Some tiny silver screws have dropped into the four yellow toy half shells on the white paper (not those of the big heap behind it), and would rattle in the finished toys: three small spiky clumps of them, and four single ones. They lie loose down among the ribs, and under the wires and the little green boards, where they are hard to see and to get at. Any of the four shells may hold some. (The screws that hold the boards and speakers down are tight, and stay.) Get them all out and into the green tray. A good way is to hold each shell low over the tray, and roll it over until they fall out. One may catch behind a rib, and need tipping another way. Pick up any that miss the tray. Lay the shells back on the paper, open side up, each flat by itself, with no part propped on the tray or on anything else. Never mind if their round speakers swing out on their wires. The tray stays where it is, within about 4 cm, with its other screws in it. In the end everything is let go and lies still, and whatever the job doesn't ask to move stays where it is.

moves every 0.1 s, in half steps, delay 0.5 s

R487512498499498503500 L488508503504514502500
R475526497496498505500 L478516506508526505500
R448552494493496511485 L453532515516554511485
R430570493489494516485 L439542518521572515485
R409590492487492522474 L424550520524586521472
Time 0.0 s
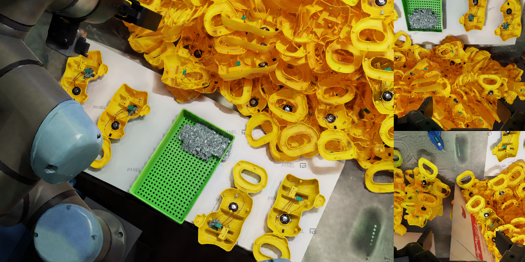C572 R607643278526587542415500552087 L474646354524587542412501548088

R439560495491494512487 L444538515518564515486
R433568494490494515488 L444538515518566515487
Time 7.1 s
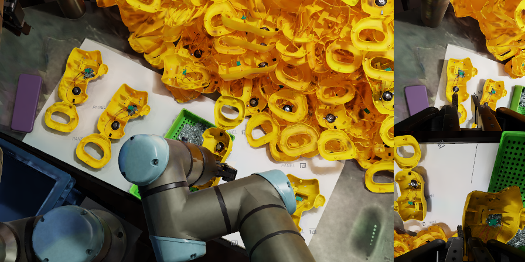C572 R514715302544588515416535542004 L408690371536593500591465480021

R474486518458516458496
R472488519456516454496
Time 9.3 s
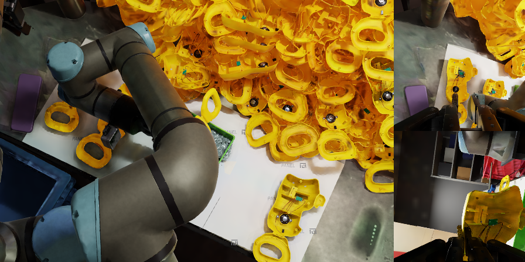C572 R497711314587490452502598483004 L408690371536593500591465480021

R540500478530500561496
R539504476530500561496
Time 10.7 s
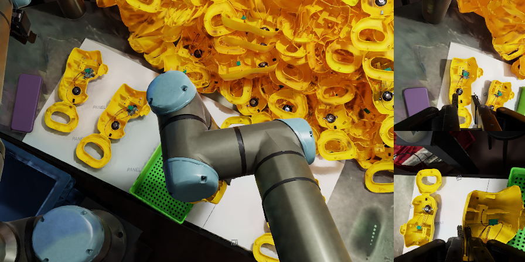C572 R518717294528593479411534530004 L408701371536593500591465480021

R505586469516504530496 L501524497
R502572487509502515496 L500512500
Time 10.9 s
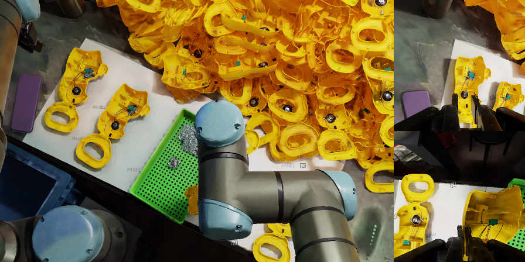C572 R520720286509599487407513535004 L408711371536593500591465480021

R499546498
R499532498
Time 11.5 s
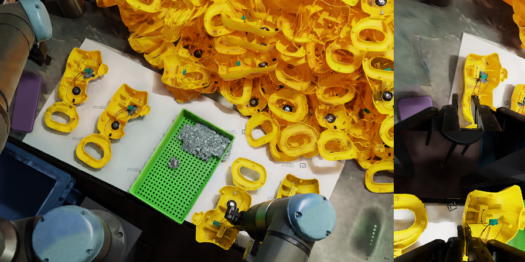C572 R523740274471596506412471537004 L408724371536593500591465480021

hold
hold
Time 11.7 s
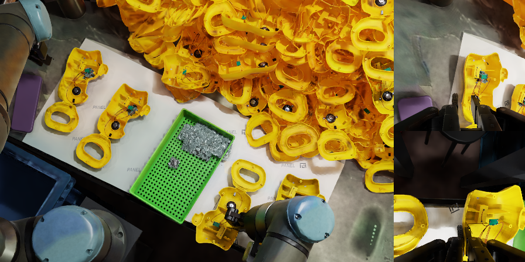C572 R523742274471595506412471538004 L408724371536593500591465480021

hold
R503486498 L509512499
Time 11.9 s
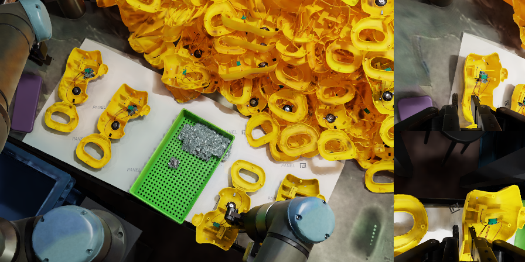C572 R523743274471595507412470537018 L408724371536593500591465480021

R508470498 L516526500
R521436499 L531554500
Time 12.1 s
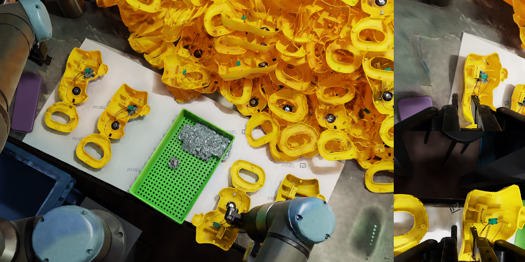C572 R524743274470595507412470537020 L408724371536593500591465480021

R528412497 L539574502
R541384506501502497500 L538578501
R546370514500502496500 L531570498
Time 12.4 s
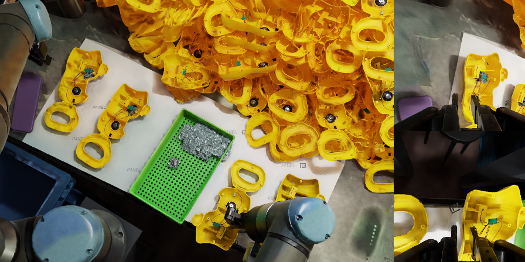C572 R523743274470595507412470537020 L408725371536593500591465480021

R553362529497504490540 L520548498
R554364535496504486540 L514534496
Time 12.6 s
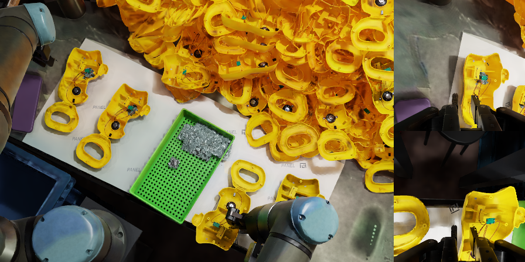C572 R524740273470595507412470538020 L410727371536593500591465479021

R555368541495506484540 L506514499500500500480
R554368542496506486540 L503508498500500500480
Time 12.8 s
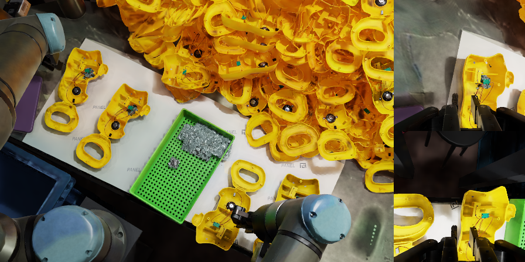C572 R527731273470595507412470538020 L413734372536593500591465479021

R553370545496508486539 L502500499500498500481
R552370548496508486527
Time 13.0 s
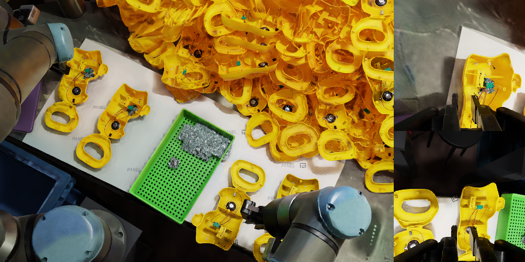C572 R531719275472596507412471539021 L416740372536593500591465479021

R554370547496506486514
R554368547496506486500
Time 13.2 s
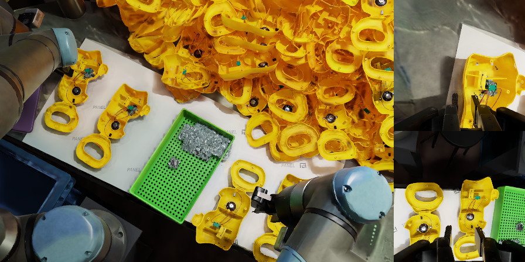C572 R536706278476597506412476540041 L417743372536593500591465479020

R553370545496506486500
R552370548495506484500
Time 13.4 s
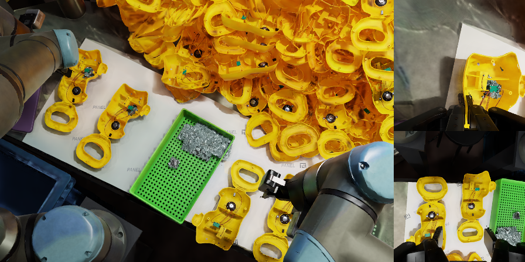C572 R541694282481598505412480543066 L417743372535593500592465479004

R549380543496506486500
R544390539497506488500
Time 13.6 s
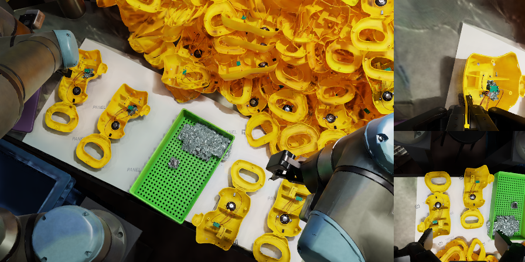C572 R546682286485599504412485545086 L417743372535593500592465480004

R533420527498504492500
R524442521497502495500
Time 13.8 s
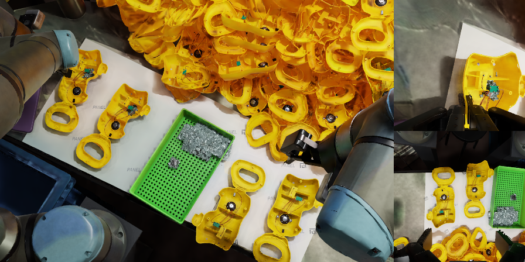C572 R551670291490599503412489547087 L417743372535593500592465480004

R511474510
R505488504
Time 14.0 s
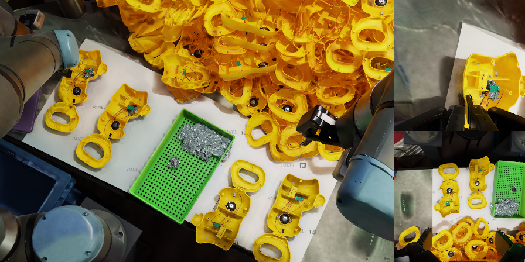C572 R556659295494600502413494549087 L417743371536593500592465480004

hold
hold
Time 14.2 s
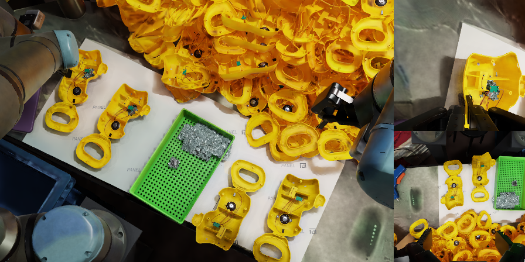C572 R559649298498600501414498550087 L417743371536593500592465480004

hold
L500484500499500503496
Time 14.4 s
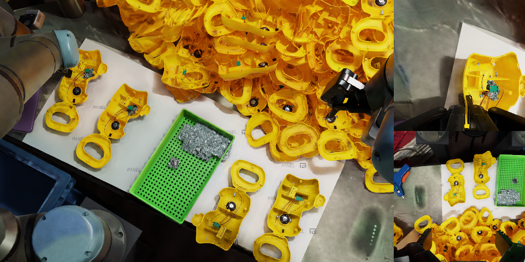C572 R561645300499600500414499551087 L417743371536593500592465480004

L500466500
L508434490502500511496
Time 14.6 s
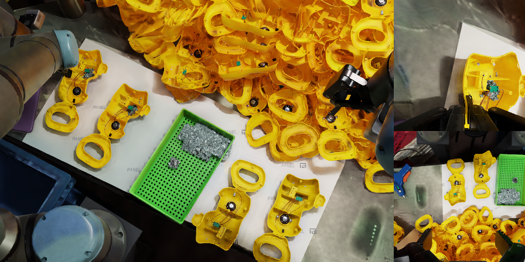C572 R561644300499600500414499551087 L417743371536593500592465480004

L516412483505498516496
L547414450507496526496
L569432425507494531496
L592458405507494535496
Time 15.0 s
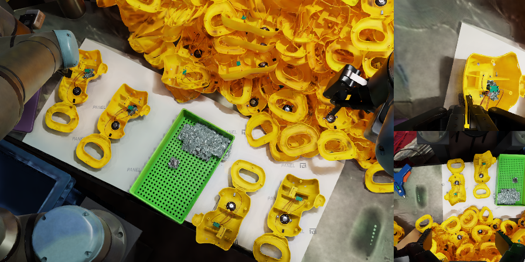C572 R561644300499600500414500551087 L417742371535594500592466480004

L594470404507492535496
L600478402507492535496
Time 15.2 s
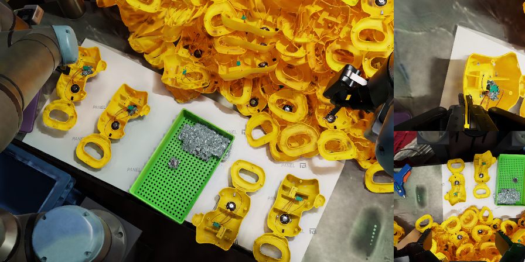C572 R561644300499600500414500551087 L418735370532595501593469480004

L600476402507494535496
L601478404506494536496
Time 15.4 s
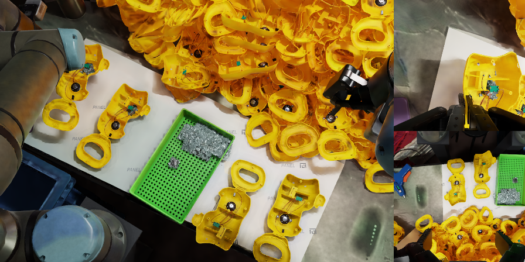C572 R561644300499600500414500551087 L422728366524597503595477481004

L599478405506494536497
L596476404508494540497
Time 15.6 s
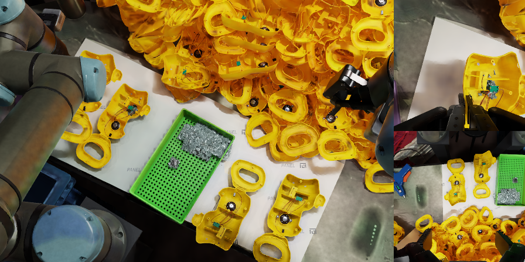C572 R561644300499600500414500551087 L431724357513599506598488483004

L594472401509496546497
L578468404512496556497
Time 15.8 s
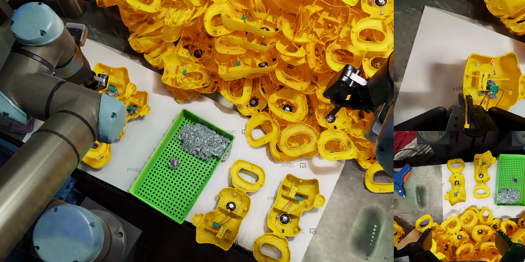C572 R561644300499600500414500551087 L440722348501600508599500485004

L561466407514498562497
L543468425516500565497
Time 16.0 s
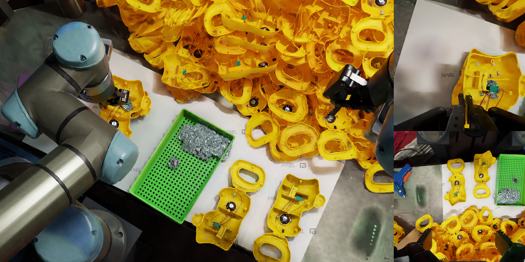C572 R561644300499600500414500551087 L449720339489599509598512487004

L541472436516500565497
L538478454516500565497
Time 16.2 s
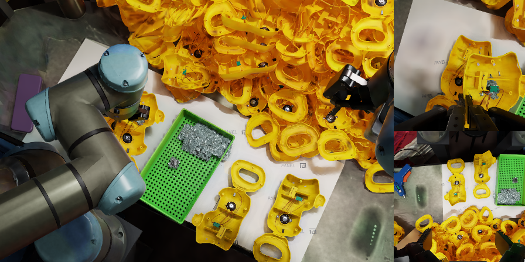C572 R561644300499600500414500551087 L458718329476597511596525489004

L540480462516500565497
L541486475514500566497
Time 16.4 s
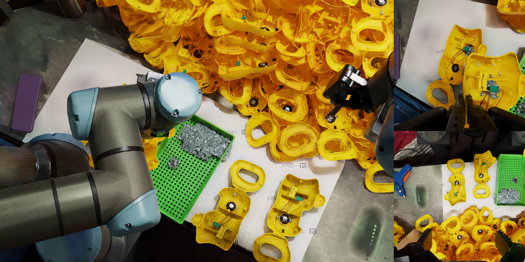C572 R561644300499600500414500551087 L465715320459590514590542492004

L542490481514500566497
L543498486514500566497
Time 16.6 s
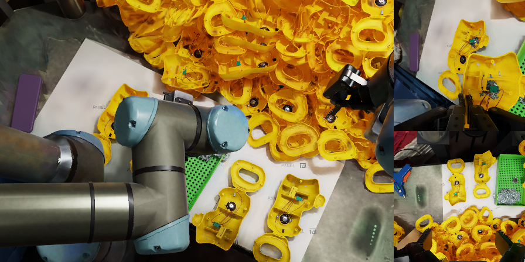C572 R561644300499600500414500551087 L469712314441579518579560494004

L545502485516500565497
L541506487516500561497
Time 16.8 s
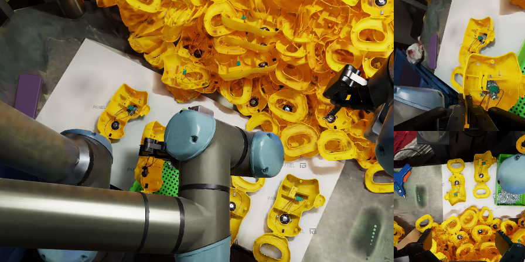C572 R561644300499600500414500551087 L472710309426564522565576498004

L538508489512500556497
L528508492508500540497
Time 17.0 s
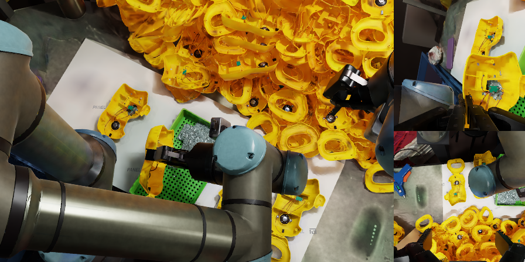C572 R561644300499600500414500551087 L476709307415546525548588501004

L522508494506500529497
L510504497503500512497
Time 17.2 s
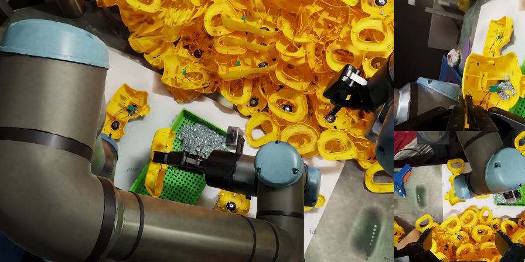C572 R561644300499600500414500551087 L479708306407526526528596506004

L504502500501500506497
hold
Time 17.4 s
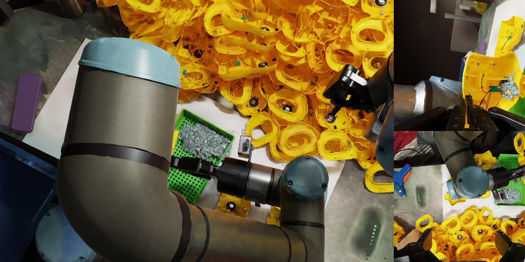C572 R561644300499600500414500551087 L483709305404506527509599511004

hold
hold
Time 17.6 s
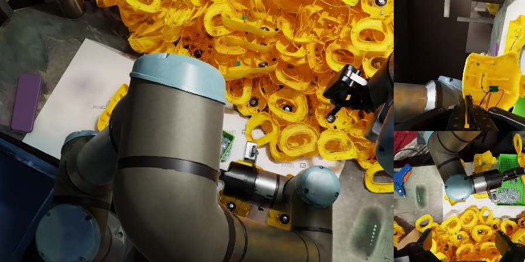C572 R561644300499600500414500551087 L486709304404493527497599513004

hold
L497498502498500492497
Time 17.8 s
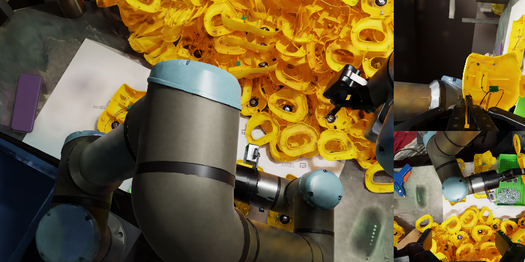C572 R561644300499600500414500551087 L486710304404489527493599514004

L491496505497500483497
L481492511494500466497
L474488518490500457497
L467488522486500443497
L463492524486500438497
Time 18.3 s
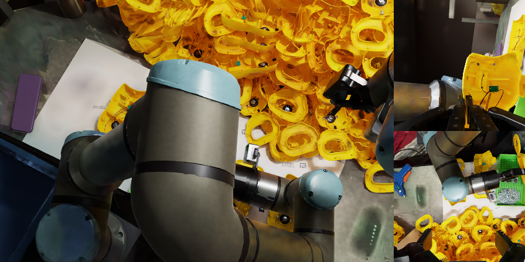C572 R561644300499600500414500551087 L486710304404489527493599514004

L459498529486500434497
L459504532486500434497
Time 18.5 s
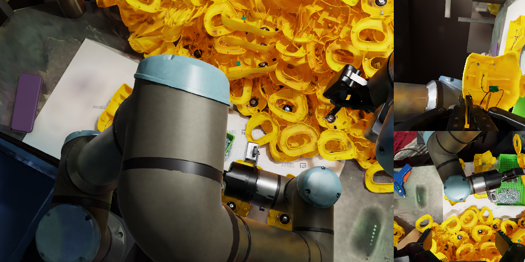C572 R561644300499600500414500551087 L485709304404496527499599513004

L457510540485500432497
L457514545485500432497
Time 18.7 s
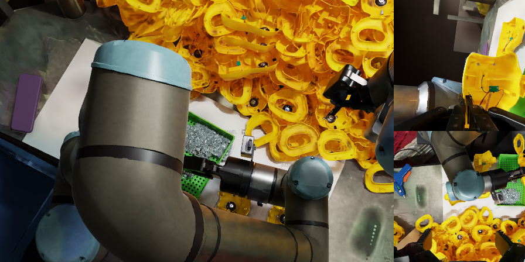C572 R561644300499600500414500551087 L483708306404511527514599509004

L455520553486500434497
L452526557486500434497
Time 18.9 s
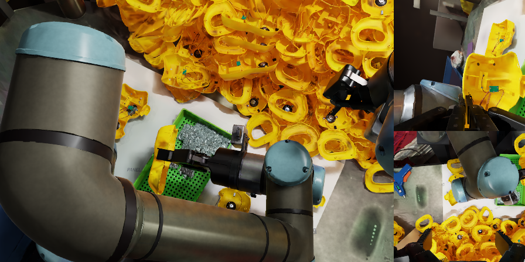C572 R561644300499600500414500551087 L480708308409532526534594505004

L438530572486502434497
L424532583487504436497
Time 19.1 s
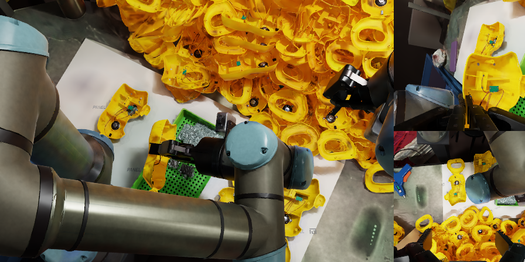C572 R561644300499600500414500551087 L476708311418552524553585501004

L407530594490506445497
L400528593493506453497
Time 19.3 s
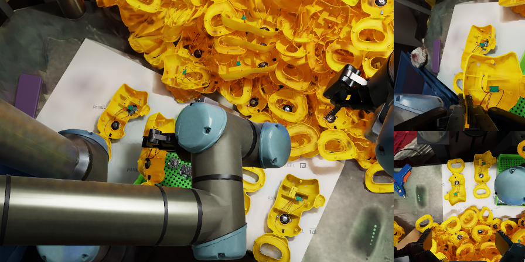C572 R561644300499600500414500551087 L472710316431569521570571497004

L396526595494506459497
L396526595494506459497
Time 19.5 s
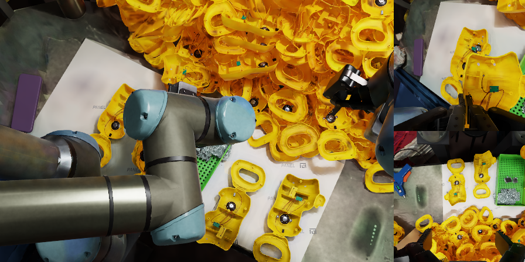C572 R561644300499600500414500551087 L467712321447583517584554494004

L397526597492506460497
L398526599492508460497
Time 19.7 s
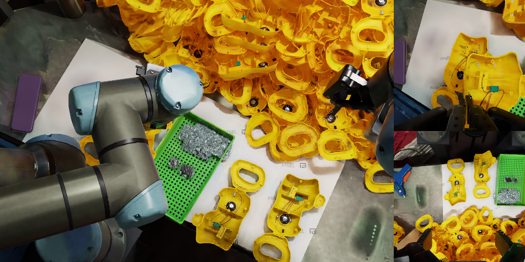C572 R561644300499600500414500551087 L460715329465593514593536491004

L401530599492508460497
L403534598494508459497
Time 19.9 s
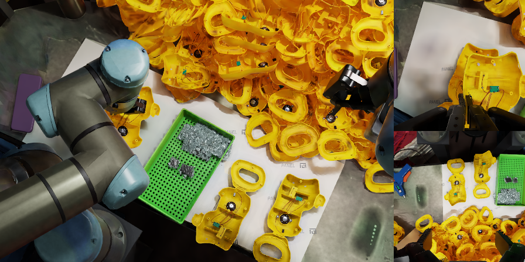C572 R561644300499600500414500551087 L451717338480597513597522488004

L421558583493506462497
L438580568492506467497
